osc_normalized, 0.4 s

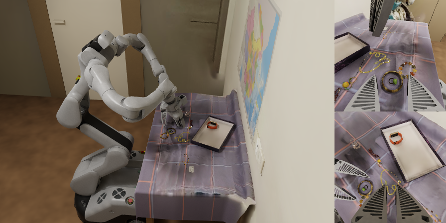R 465 -39 118, 27 27 -92, 71 -71 0, 24. L 388 53 38, 23 -70 -67, -95 -31 0, 79. Camera 539 -1547 1255, -9 82 -56, 99 11 0

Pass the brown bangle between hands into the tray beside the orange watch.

[0.000, 0.000, 0.000, 0.000, 0.000, 0.000, 0.60, 0.001, -0.018, -0.043, 0.000, 0.000, 0.000, -0.34]
